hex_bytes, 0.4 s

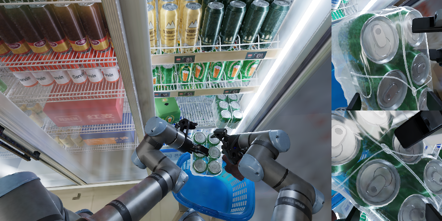R 246 772 373, -42 83 36, -54 -55 64, 88. L 161 772 327, 66 75 -3, 68 -61 -41, 88. Camera 890, 0 80 60, 100 0 0

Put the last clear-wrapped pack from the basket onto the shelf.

7E082780C8107F37FE01482B7F47FA8128217E9000
